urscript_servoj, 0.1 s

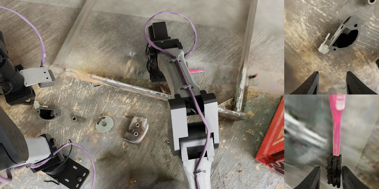R joints 39 149 126 -50 1 94, 440 124 17, 23 17 -96, -78 -55 -29, 26. L joints 54 75 53 -68 0 87, 116 391 127, -2 -1 -100, -54 -84 2, 32. Camera 23 -50 796, 36 21 -91, 49 -87 0
servoj([0.6807, 2.6013, 2.1966, -0.8773, 0.0133, 1.6334]) # right
rq_move(181) # right
servoj([0.9406, 1.3138, 0.9190, -1.1897, -0.0062, 1.5134]) # left
rq_move(163) # left

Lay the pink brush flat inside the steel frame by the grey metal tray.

servoj([0.6810, 2.6059, 2.2859, -0.9881, 0.0155, 1.6421]) # right
rq_move(179) # right
